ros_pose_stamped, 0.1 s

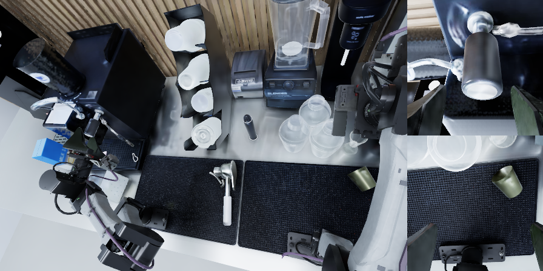R 258 -355 300, 46 -2 -89, -5 -100 -1, 87. L 221 452 292, 100 -5 3, 4 11 -99, 62. Camera 7 -201 810, 38 36 -85, 18 -93 -32
right_pose: {position: {x: 0.2575, y: -0.3552, z: 0.3000}, orientation: {x: 0.971, y: -0.028, z: 0.237, w: 0.001}}
right_gripper: {position: 0.0870}
left_pose: {position: {x: 0.2209, y: 0.4523, z: 0.2922}, orientation: {x: -0.450, y: 0.531, z: -0.493, w: 0.523}}
left_gripper: {position: 0.0616}

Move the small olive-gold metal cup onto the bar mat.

right_pose: {position: {x: 0.2116, y: -0.3491, z: 0.2858}, orientation: {x: 0.930, y: -0.223, z: 0.291, w: -0.031}}
left_pose: {position: {x: 0.1959, y: 0.4445, z: 0.2895}, orientation: {x: -0.446, y: 0.534, z: -0.507, w: 0.508}}
left_gripper: {position: 0.0623}
